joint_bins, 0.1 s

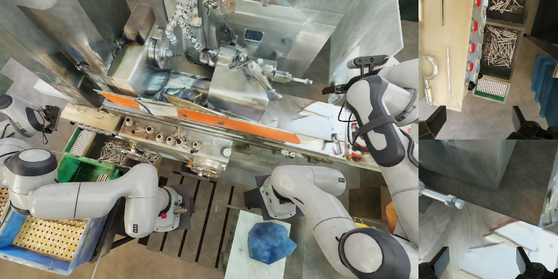R joints -10 -51 -25 -153 -7 127 -28, 350 -505 384, 45 3 -89, 2 -100 -2, 88. L joints -93 -57 133 -84 52 136 126, 494 909 91, 19 18 -97, -97 19 -15, 88. Camera -44 52 1059, 33 -2 -94, -10 -99 -2

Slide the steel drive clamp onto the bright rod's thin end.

128 128 128 128 128 128 128 255 126 128 131 129 127 128 130 255
